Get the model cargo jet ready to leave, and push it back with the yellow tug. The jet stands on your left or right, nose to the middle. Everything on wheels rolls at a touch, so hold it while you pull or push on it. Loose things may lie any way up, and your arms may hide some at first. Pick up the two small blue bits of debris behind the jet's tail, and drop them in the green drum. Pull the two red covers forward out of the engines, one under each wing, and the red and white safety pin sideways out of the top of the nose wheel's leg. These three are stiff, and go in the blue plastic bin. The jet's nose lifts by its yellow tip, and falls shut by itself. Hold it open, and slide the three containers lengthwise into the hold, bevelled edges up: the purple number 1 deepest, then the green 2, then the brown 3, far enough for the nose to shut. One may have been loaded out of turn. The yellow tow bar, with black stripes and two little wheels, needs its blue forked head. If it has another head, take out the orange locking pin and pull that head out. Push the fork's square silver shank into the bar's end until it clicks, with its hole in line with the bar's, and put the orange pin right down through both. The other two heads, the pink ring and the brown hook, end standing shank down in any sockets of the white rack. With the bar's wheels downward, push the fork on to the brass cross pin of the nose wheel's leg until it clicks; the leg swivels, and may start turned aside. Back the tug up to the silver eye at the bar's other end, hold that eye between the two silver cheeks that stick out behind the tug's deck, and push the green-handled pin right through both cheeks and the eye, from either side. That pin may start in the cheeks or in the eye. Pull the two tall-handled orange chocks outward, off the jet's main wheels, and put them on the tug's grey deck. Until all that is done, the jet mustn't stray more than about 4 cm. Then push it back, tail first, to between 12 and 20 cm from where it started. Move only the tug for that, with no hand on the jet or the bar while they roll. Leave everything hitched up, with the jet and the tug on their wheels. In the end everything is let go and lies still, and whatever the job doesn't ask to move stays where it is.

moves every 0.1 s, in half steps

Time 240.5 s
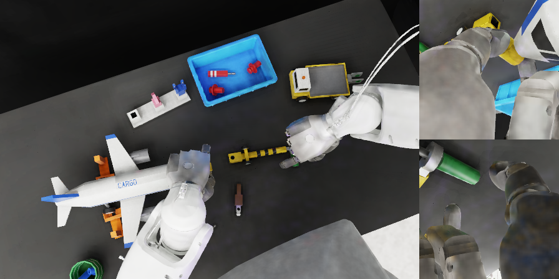C579 R554739291502600494599499517044e620633280 L498726281517598508470498595014e450684180

L500510500e489492510
L497502501501500503525
L498500499499500502525
L500500500500500500512
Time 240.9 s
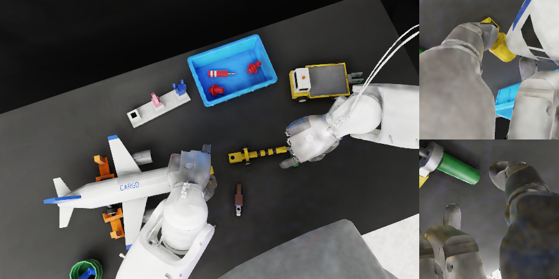C579 R554739291502600494599499517044e620633280 L498727281515599507471498596033e449683181

hold
hold
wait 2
L498488499
L496476498
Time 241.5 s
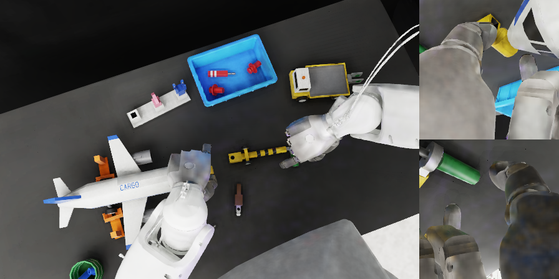C579 R554739291502600494599499517044e620633280 L498725281516598508471497596034e449683181

L496482498
L498484499
L498478499
L498486499
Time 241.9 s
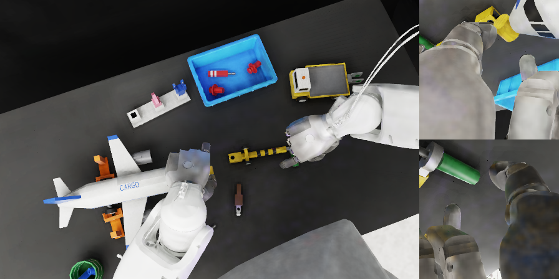C579 R554739291502600494599499517044e620633280 L498721281516598508471497596034e449683181

hold
hold
hold
L530512515499502493500e508504521
L600534545501510478500e524506565
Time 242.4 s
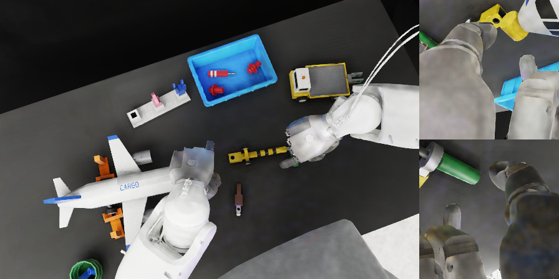C579 R554739291502600494599499517044e620633280 L504724283521598506472500596034e450683184

L643540562504516471500e535502596
L610526547504512480500e528496577
L545506522503504493500e512498533
L508498506
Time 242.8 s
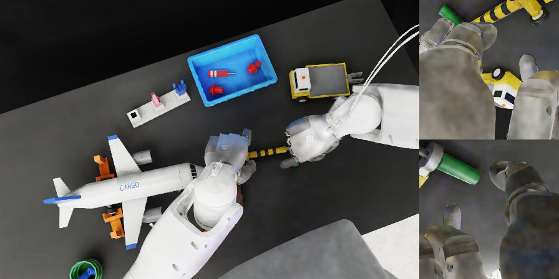C579 R554739291502600494599499517044e620633280 L522728291532594506479501598034e455683197

hold
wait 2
L510522507501502498500e510502507
L531562513502504496500e527508518
L536566511502504496500e531508520
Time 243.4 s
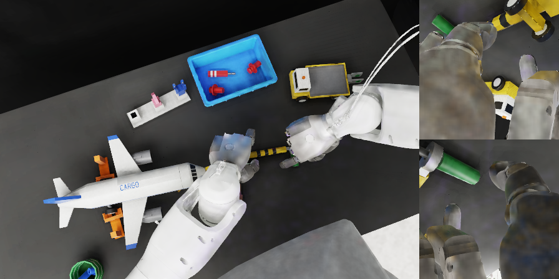C579 R554739291502600494599499517044e620633280 L525737292534594506480500598034e457684199

L520528504e516504509
L504502500
hold
hold
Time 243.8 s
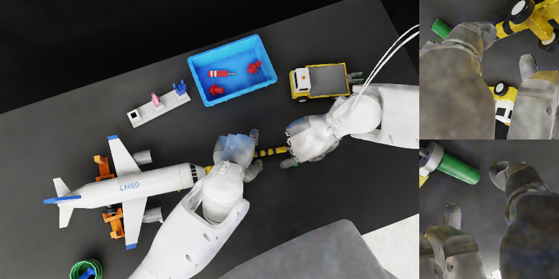C579 R554739291502600494599499517044e620633280 L527739293534594507481500598034e459684200

hold
R500506500500500500483 L500506500500502500491
R500510500498500499483 L502512501500500500491
R499512497497498501495 L504512502
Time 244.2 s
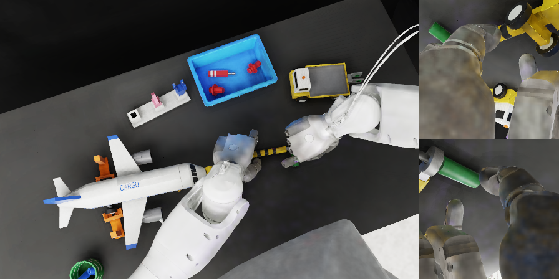C579 R554740291502600493599499517028e619633280 L527740293534594507481500598027e459685200

R499512497e470486515 L504510500
R499510497e463480519 L503508499
R496504505 L503508499
R499506502 L503508499
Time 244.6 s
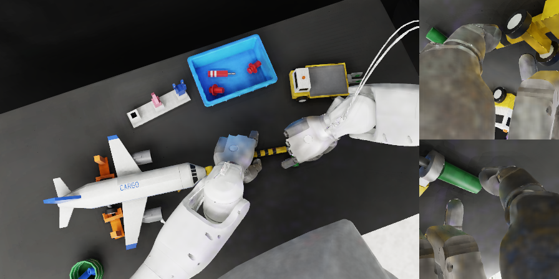C579 R554742291502600493598500518028e614631283 L527742293534594507481500598027e460685200

R498506499 L503506499
R499506497e474490510 L503504499
R499508497e468486513 L502506501
R497506503500498500500 L502508501
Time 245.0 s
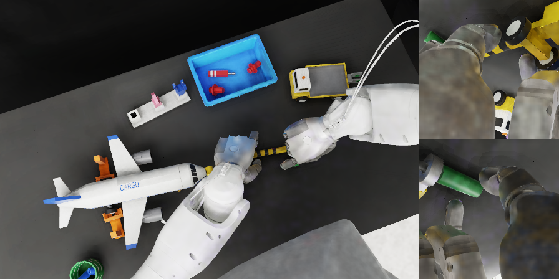C579 R554744290501600493598500518028e610630284 L527744293534594507481500598027e461685200

R499506502 L503506499
R501506498 L503506499
R499508497e480496507 L503506499
R498508499498500499500e475496509 L504506500
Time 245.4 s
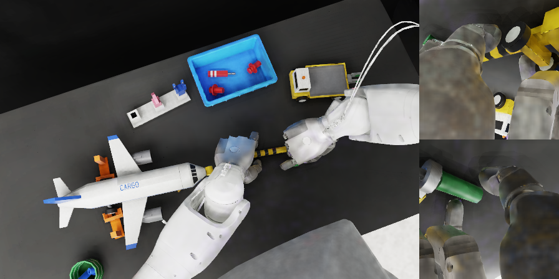C579 R554745290502600492598500518028e608630285 L528745293534594507480500598027e461685200

R497506501 L504508500
R501506498 L502506501
R501504498500498500472 L500502500500500500474e494494508
R500502500500498500472 L502500501500500500474e495494507
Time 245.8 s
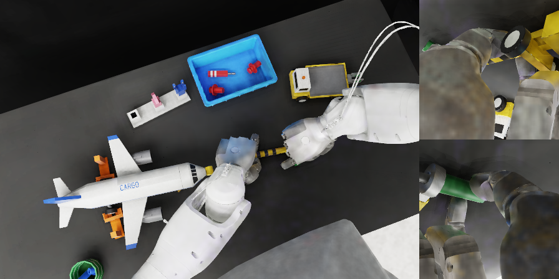C579 R554746290502600492598500519012e606630285 L528746293535594507481500598011e461685201

R500500500500500500491 L499500502500500500492
R500500500500500500491 L500500500500500500492
R500500500500500500491 L500500500500500500492
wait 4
R503500493
R504500486
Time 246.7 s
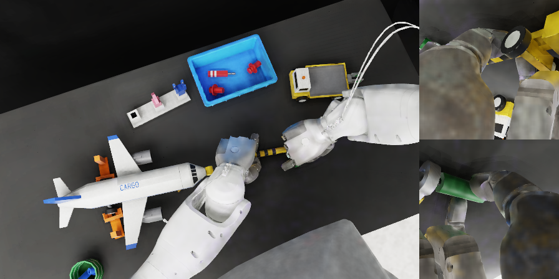C579 R554746289502600491598500519012e606630285 L528746293535594507481500598011e461685201

R505500489
R505500489
R502500490
R501500492e490490502
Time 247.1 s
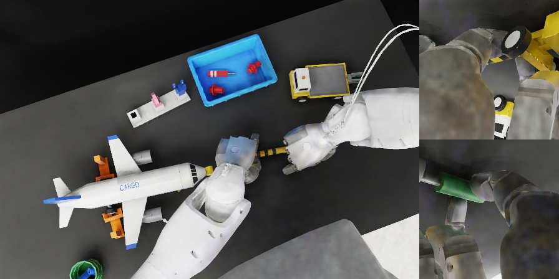C579 R555746287502600491598500519012e607630285 L528746293535594507481500598011e461685201

R503500493e489490504
R503498493
R501500492
R502500494
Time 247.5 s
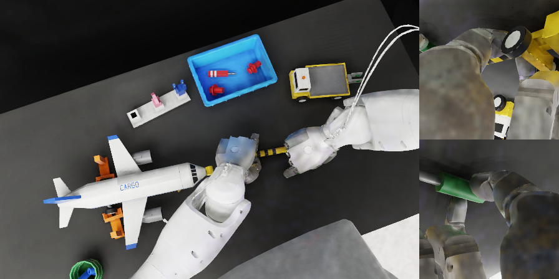C579 R555746285502600491598500519012e606628285 L528746293535594507481500598011e461685201

R502500494
R502500496
R502500494
R502500494
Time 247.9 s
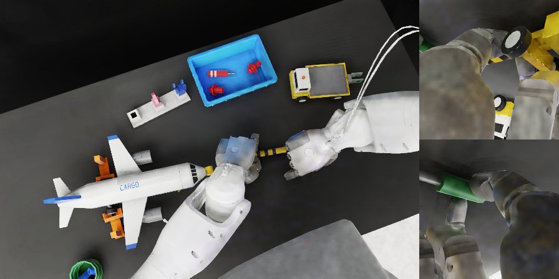C579 R556746283502600491598500519012e607628285 L528746293535594507481500598011e461685201

R502500494
R502500494
R502500494
R502500494
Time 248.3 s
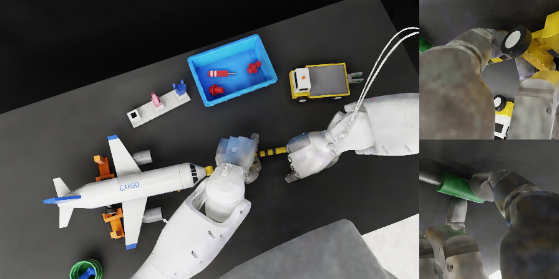C579 R556746282502600491598500519012e607628285 L528746293535594507481500598011e461685201

R502500496e492494503
Re490494502
hold
hold
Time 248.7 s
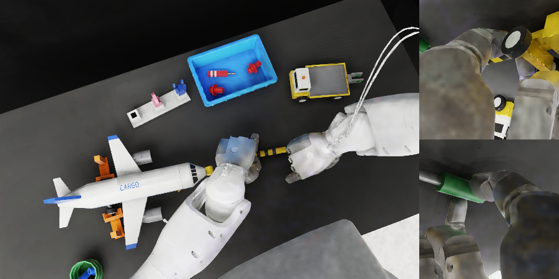C579 R557746282502600492598500519012e607627285 L528746293535594507481500598011e461685201

hold
R499498497500504500491e508502497
R498496495497516501491e533508490
R498492495497528501491e561514479
R502484496498536499491e583516464
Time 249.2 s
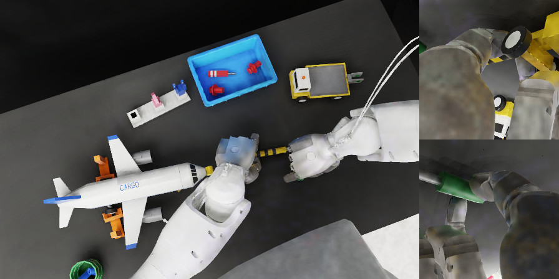C579 R555744281500600490600501504012e616629282 L528746293535594507481500598011e461685201

R509474508498542499491e595516452
R522468520499546497491e595512441
R534464528502544494491e589508434
R542462529503538493491e576502435
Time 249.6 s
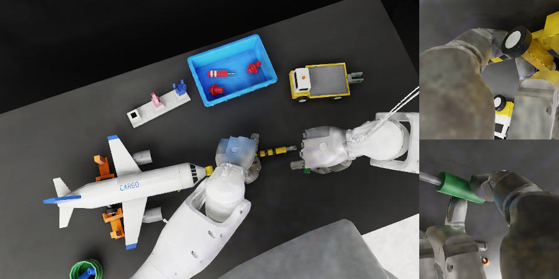C579 R560736285499600491596498472012e635631270 L528746293535594507481500598011e461685201

R542470525503530493491e556498446
R528482516502518496491e532498466
R513494506501506498491e512500488
hold
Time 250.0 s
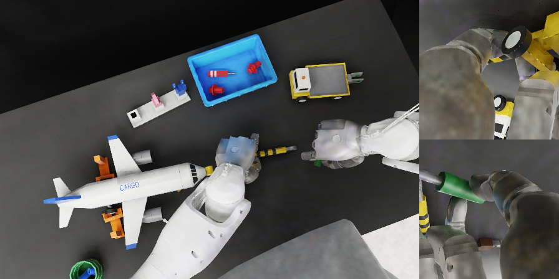C579 R564732288501600492592497461012e641631264 L528746293535594507481500598011e461685201

hold
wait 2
R494504508500504500491e492502508
R476510531499512502491e476506526
R451518557497522503491e452512547
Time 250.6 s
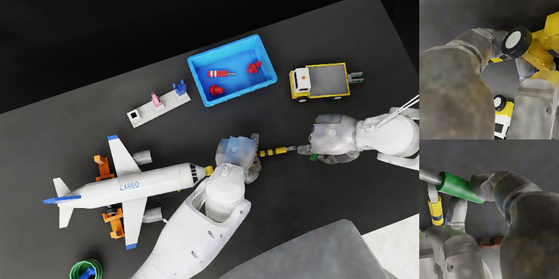C579 R561734294500600492589497454012e637632267 L528746293535594507481500598011e461685201

R430522577496530505491e432518558
R414524583498536506491e418522558
R407522580499538506491e412524553
R408518567499534506491e416524542
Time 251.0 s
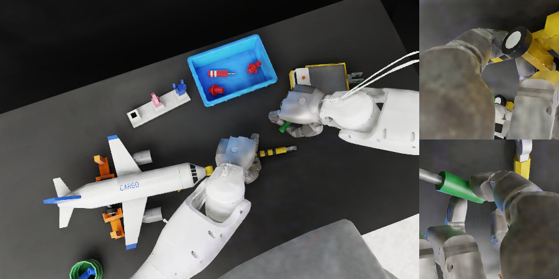C579 R543739312493599491572499431012e621636279 L528746293535594507481500598011e461685201

R422514549498526506491e431520529
R451508527498514504491e456512516
R481502509e484504506
R497500501
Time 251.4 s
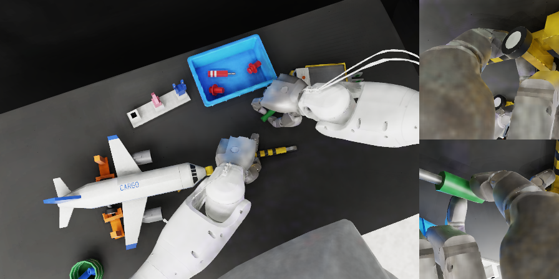C579 R535740317490599491566500425012e612639282 L528746293535594507481500598011e461685201

hold
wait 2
R497508501
R497516501
R499514497
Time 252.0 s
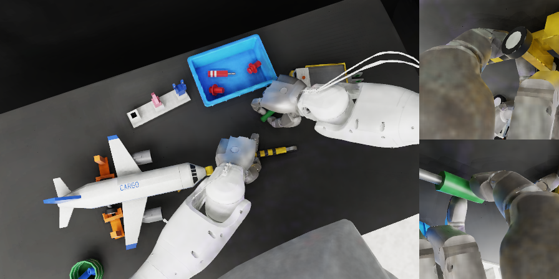C579 R535742317490599491566500425012e611640282 L528746293535594507481500598011e461685201

R499514497
R500514500
R498514499
R498508499
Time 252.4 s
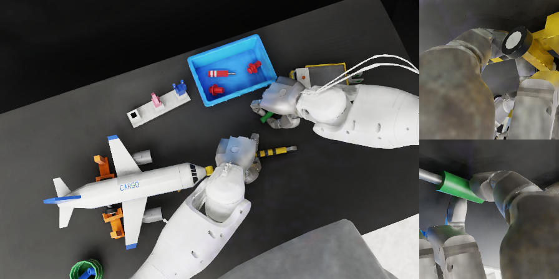C579 R535745317490599491566500425012e610642282 L528746293535594507481500598011e461685201

R499502497500500500521
R498500499500500500521
R500500500500500500513
hold
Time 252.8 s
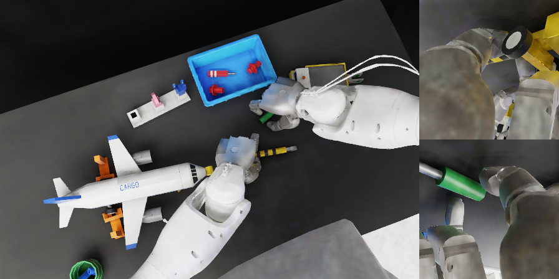C579 R535745317490599491566500425027e610642282 L528746293535594507481500598011e461685201

hold
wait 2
R500488500
R502476501
R503480503
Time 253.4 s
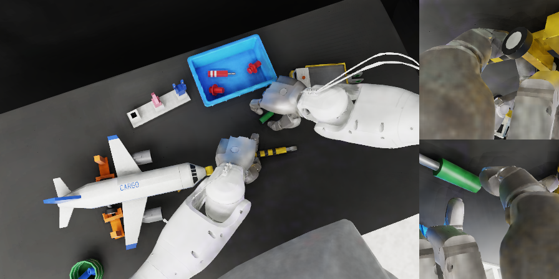C579 R535742317490599491566500425027e612640282 L528746293535594507481500598010e461685201

R501482503
R501480503
R501488503
hold
